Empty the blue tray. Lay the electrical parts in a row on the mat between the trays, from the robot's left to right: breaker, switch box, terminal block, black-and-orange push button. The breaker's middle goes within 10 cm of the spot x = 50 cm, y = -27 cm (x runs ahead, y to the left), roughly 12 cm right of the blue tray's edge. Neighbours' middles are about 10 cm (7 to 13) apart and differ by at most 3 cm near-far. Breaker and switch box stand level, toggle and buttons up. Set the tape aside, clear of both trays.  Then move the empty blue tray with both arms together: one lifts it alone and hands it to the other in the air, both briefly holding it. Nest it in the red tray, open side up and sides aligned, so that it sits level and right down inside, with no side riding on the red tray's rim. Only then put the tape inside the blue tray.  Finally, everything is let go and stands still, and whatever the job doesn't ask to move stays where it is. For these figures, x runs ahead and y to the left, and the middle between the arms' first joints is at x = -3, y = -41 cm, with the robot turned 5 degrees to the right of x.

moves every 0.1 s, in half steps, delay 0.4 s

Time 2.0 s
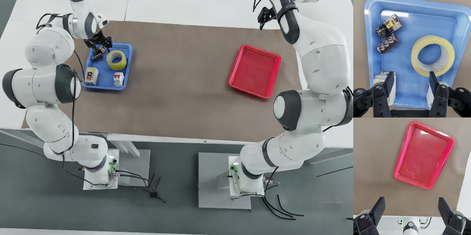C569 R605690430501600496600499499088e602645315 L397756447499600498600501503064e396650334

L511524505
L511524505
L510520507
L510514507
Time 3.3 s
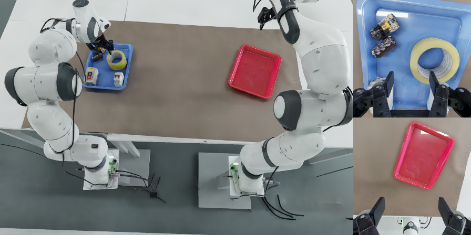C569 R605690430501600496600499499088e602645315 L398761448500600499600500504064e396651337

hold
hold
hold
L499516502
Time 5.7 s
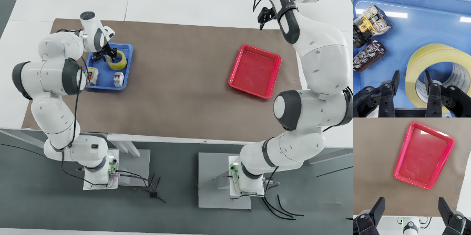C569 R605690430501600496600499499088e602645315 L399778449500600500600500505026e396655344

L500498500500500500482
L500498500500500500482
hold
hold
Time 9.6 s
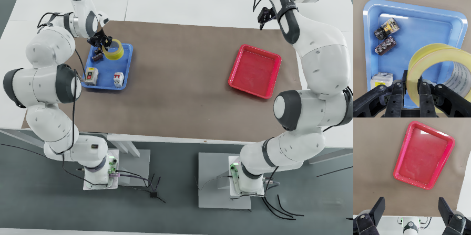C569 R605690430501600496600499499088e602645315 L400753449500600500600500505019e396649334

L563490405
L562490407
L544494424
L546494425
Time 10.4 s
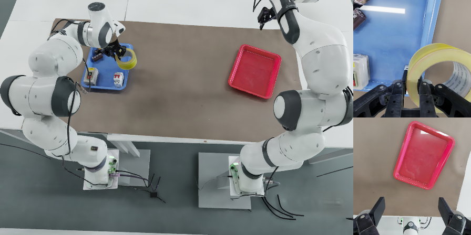C569 R605690430501600496600499499088e602645315 L421753432500600497600501505019e399645322

L550496425
L557496418
L547496430
L549496427505498496490
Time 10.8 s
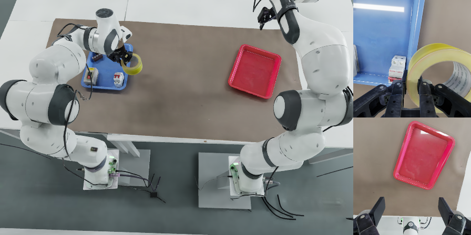C569 R605690430501600496600499499088e602645315 L429753423499600498600501505019e400644317

L551496424505498496490
L560498418503498495490
L551498428504498493490
L552498426504498493490
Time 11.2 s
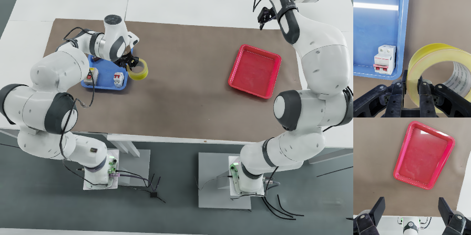C569 R605690430501600496600499499088e602645315 L438753415498600498600503504019e400643311

L552498426504498493490
L559498419503498495490
L547498430503498495490
L548498429503498495490
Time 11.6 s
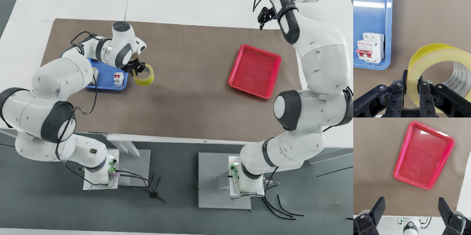C569 R605690430501600496600499499088e602645315 L447753407497600498600503504019e401643306

L549500427503498495490
L553500420503498495490
L543500432503498495490
L539518435503498495490
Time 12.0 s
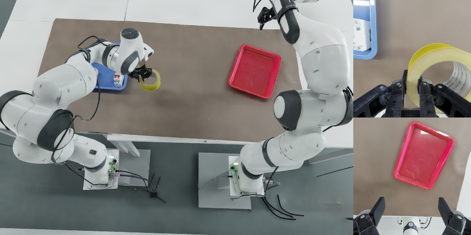C569 R605690430501600496600499499088e602645315 L456753398497600498600503504019e401643302

L537538438503496495490
L538554436502496494490
L527576448502498494490
L515586464
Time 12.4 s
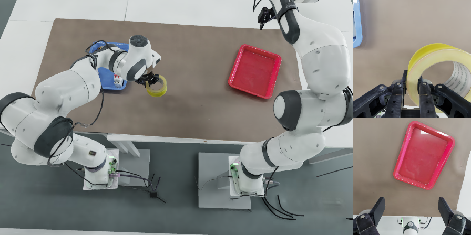C569 R605690430501600496600499499088e602645315 L464753390497600499600503504019e401643300

L503588481
L499578490498496496490
L500568493
L499556494
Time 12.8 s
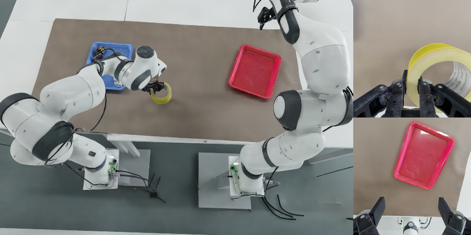C569 R605690430501600496600499499088e602645315 L470761383498600501600502503019e402643300

L498546496
L495540497
L492532497
L489530498
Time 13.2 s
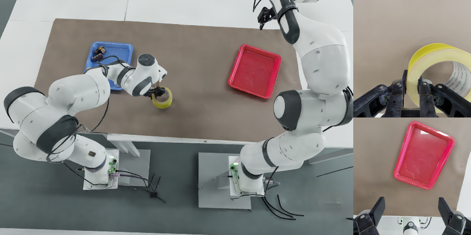C569 R605690430501600496600499499088e602645315 L470771382499600499600501505019e404643305

L489528498
L489528498
L489528498
L489524498
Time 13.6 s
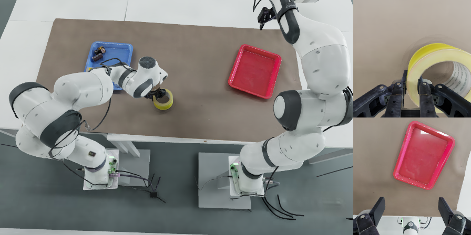C569 R605690430501600496600499499088e602645315 L471775382499600498600501505019e406644308

L488518499
L488514499
L487512498
L487510498504500498524
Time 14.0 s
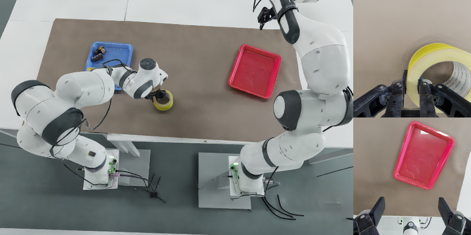C569 R605690430501600496600499499088e602645315 L471778382499600498600501505019e407644310

L487510498504500498524
L487508498503500499524
L488504497502500501515
L491502496
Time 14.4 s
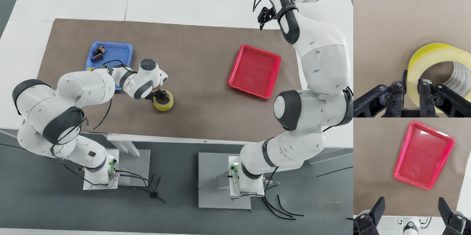C569 R605690430501600496600499499088e602645315 L471778382500600498600501505019e407644311

L495500497
L497498498
L497496498
L497496501
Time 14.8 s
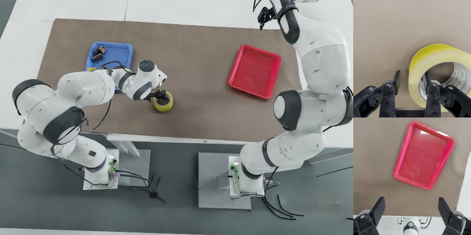C569 R605690430501600496600499499088e602645315 L470780382500600499600500505043e407644311

L497496501
L498496499
hold
hold
hold
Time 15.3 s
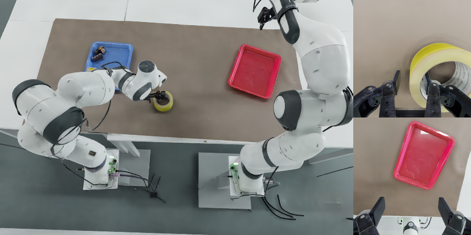C569 R605690430501600496600499499088e602645315 L470780382500600500600500505043e407644310

hold
hold
hold
L501476498
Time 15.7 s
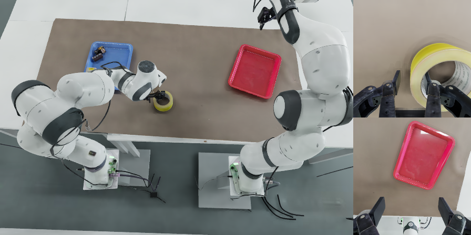C569 R605690430501600496600499499088e602645315 L470779382500600500600500505043e406644309

L501454498
L501410498
L503374499
L496350507498500496529
L484340513498502496529
L462380525497506493527
L447424536496510492515
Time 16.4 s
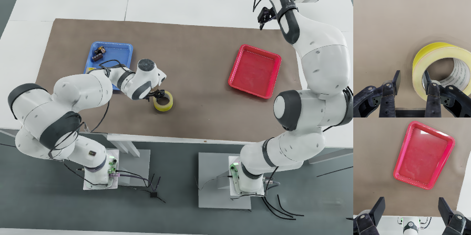C569 R605690430501600496600499499088e602645315 L469772382498600501600502506043e404643303

L436464541493512493500
L453488534492510494500
L452500535492508494500
L447502539493510496500
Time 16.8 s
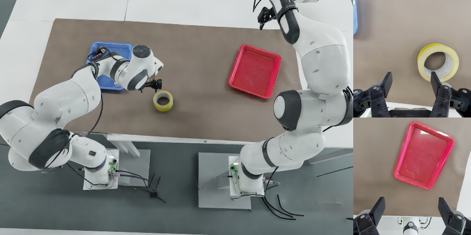C569 R605690430501600496600499499088e602645315 L463751385497600504600503505072e399643293

L436502546493512496500
L446504538495510497500
L441504542494510498500
L438506545496512499500
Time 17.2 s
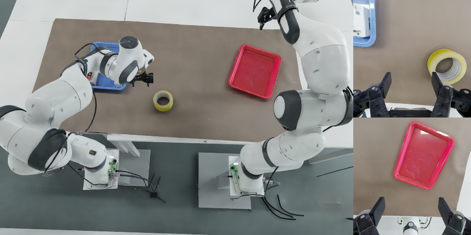C569 R605690430501600496600499499088e602645315 L453749391498600502600502502072e397643291

L429508551496514499500
L444508544494512498500
L443510549494510498500
L442510555494512498500
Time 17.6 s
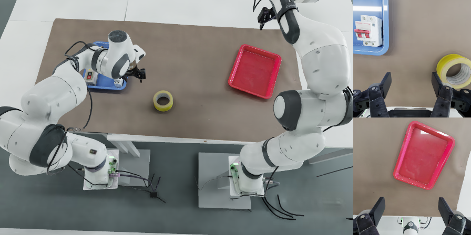C569 R605690430501600496600499499088e602645315 L442748398499600502600501498072e397643292

L433508564496512499500
L447508558496510499500
L449512558496510499500
L456516555496512499500
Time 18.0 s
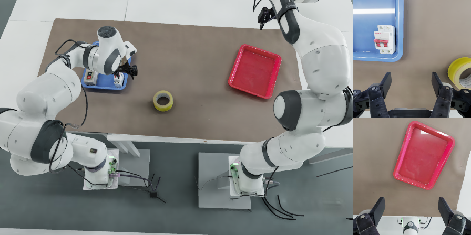C569 R605690430501600496600499499088e602645315 L433748402499600502600501495072e396643293

L459518554497512498500
L463518552497510498500
L469518549497508498500
L482516541497508498500
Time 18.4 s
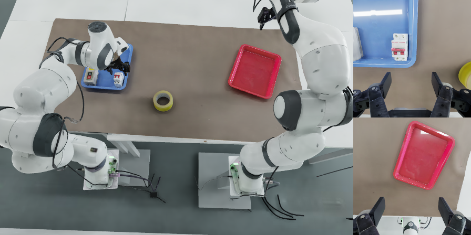C569 R605690430501600496600499499088e602645315 L423749408499600501600501492072e396643296

L490520537498506499500
L496524531498506499500
L497528529
L495530528
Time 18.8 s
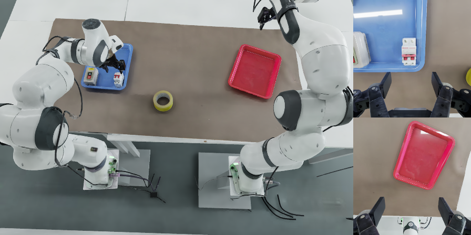C569 R605690430501600496600499499088e602645315 L418750410499600501599501490072e396642299

L494532527
L492534526
L493528524
L494524520
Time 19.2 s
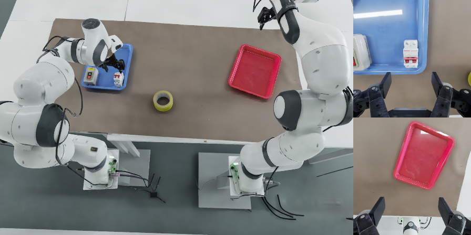C569 R605690430501600496600499499088e602645315 L418752412499600501599501489072e396642301

L495518518
L495516518
L495514518
L495514518
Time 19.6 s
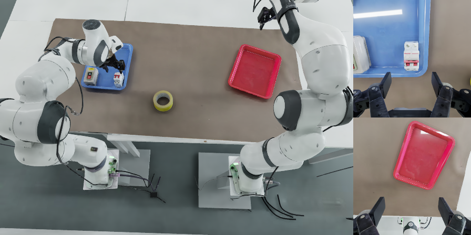C569 R605690430501600496600499499088e602645315 L417754413499600500599501489072e396642303

L496514517
L500510514
L503504509
L504498508
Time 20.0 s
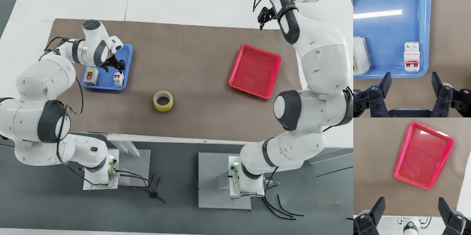C569 R605690430501600496600499499088e602645315 L417754413500600500599500488072e396643304

L505496503
L504494501
L502496497
L503498495
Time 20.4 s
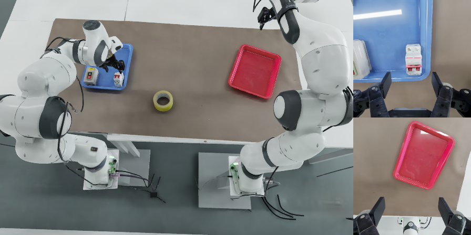C569 R605690430501600496600499499088e602645315 L416756415500600500599500487072e396643306

L502498494
L502498494
L502498494
L502498494
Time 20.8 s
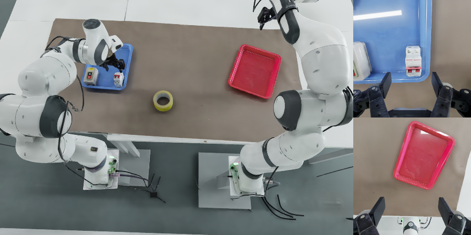C569 R605690430501600496600499499088e602645315 L416756416500600500599500487072e396643307

L503498495
L502498497
L502498497
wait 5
L501516498500496500500
L504534498500492500500
L504562498500492500500
L504588501500492500500
L507596504
L506592506
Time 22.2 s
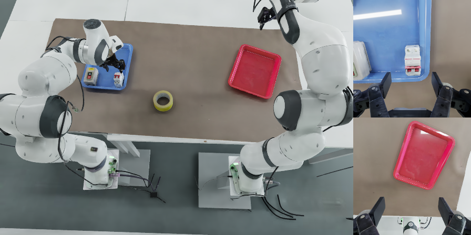C569 R605690430501600496600499499088e602645315 L417756415500600499599500487072e396643307

L506578509
L506566509
L506546509
L506532506
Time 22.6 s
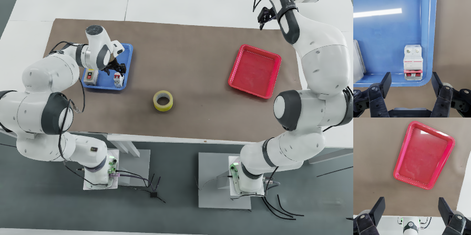C569 R605690430501600496600499499088e602645315 L416767414499600499599500489072e397643312

L506520506
L506516506
L506514506
L506514506
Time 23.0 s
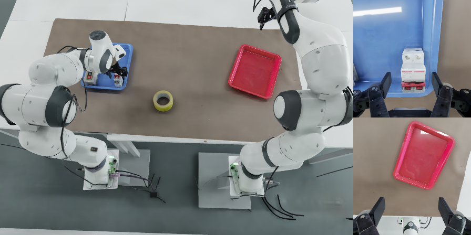C569 R605690430501600496600499499088e602645315 L417773414499600498599500489072e398644315

L505516503503498499460
L503514502503498499460
L502510501500500500460
L500504500500500500460
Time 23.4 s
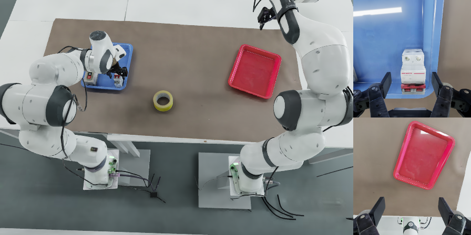C569 R605690430501600496600499499088e602645315 L417773415500600499599500490072e398644316

L499498502500500500460
L499498502500500500464
L499498502500500500464
L499498502500500500464
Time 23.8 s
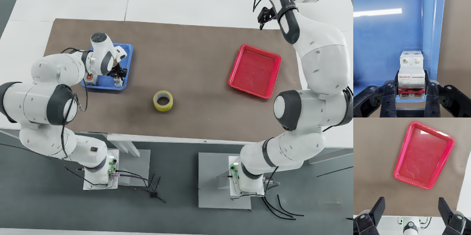C569 R605690430501600496600499499088e602645315 L417775415500600500600500490036e398644317

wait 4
L499482502
L499466502
L499442502
L498420499
L498414496
L497416491
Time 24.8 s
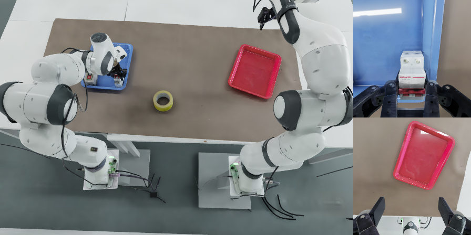C569 R605690430501600496600499499088e602645315 L417775415500600500600500490036e398644316

L496438488
L496458488
L496474488
L495482489
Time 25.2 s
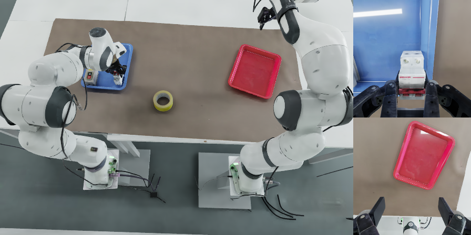C569 R605690430501600496600499499088e602645315 L418766416500600500600500490036e398644314

L495484489
L495484489
L497484491
L497484493
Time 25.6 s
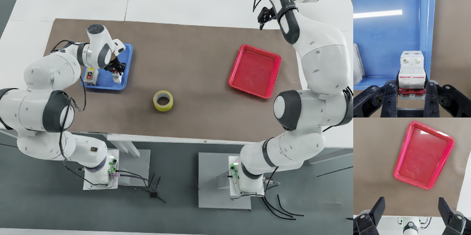C569 R605690430501600496600499499088e602645315 L418763416500600500600500490036e397643311

L498488496
L499494497
hold
L501506498
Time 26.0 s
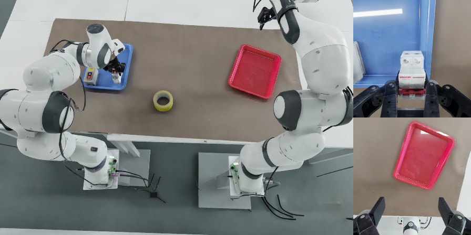C569 R605690430501600496600499499088e602645315 L417762415500600500600500491036e397643310

L500506500
L500506500
L500506500
L500506500
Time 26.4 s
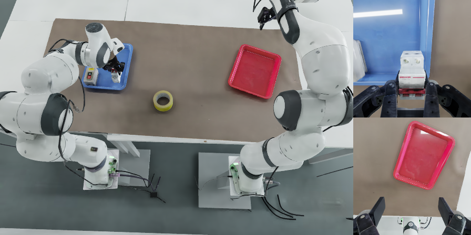C569 R605690430501600496600499499088e602645315 L417760415500600500600500491036e397643309

L500506500
L501504503
L501504503
L501502506
L501502506
L501502506
L501502506
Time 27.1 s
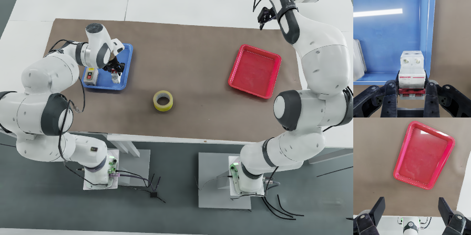C569 R605690430501600496600499499088e602645315 L417761414499600500600500491036e397643309

L501502506
L501502503
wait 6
L522500507500498500490
L543500512500496500490
L572500519500492500490
L590500524500488500490
L596500529498486499490
L601502529498486499490
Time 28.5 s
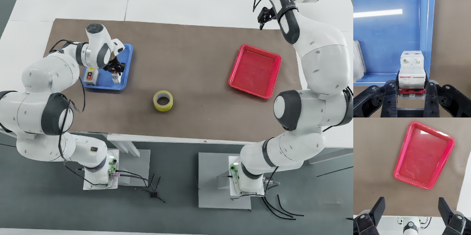C569 R605690430501600496600499499088e602645315 L419761415500600500600500490036e397643310

L600502531498484499490
L600502531497484501490
L574502523497488501490
L564520519497490501490
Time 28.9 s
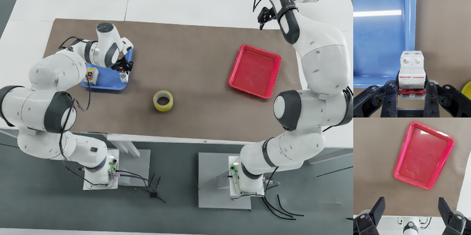C569 R605690430501600496600499499088e602645315 L433761418500600501600500496036e400644314

L554534517498490503490
L549542516498490503490
L542536516499492504490
L526536515499494504490
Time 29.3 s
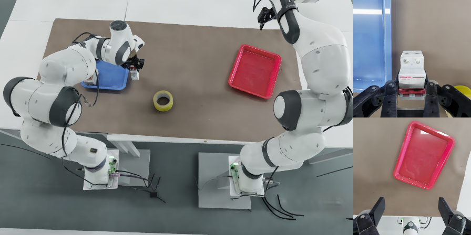C569 R605690430501600496600499499088e602645315 L444762421501600501600499500036e403645320

L513532513501496506490
L505528511502498504490
L502522508504498505490
L500516507503498507490
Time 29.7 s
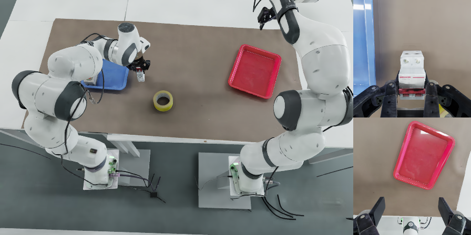C569 R605690430501600496600499499088e602645315 L451769422502600499600498504036e405647326

L499516504503498507490
L499516502503498507490
L501518503
L499518502
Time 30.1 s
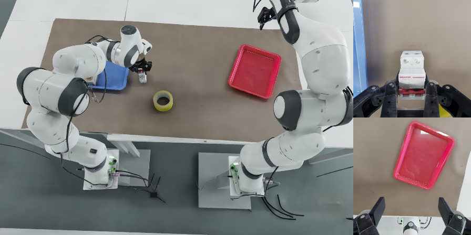C569 R605690430501600496600499499088e602645315 L452773423502600499600498504036e406648329

L499512502
L497506501
hold
hold
